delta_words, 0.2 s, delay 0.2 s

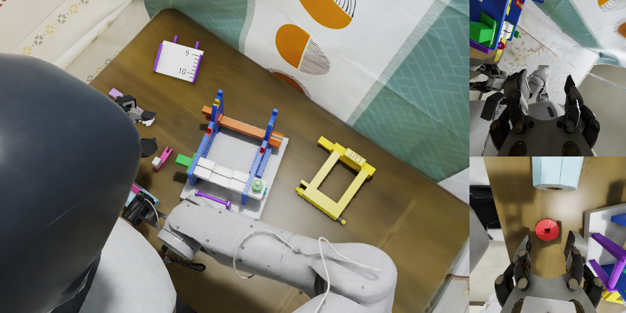R -135 1070 196, -22 96 14, 54 0 84, 68. L -171 888 369, 98 -6 -17, 5 -80 60, 67. Camera 1105, 0 94 33, 100 0 0

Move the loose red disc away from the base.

R left 3 down 16 away 1 tipaway 0 open 1 L open 1
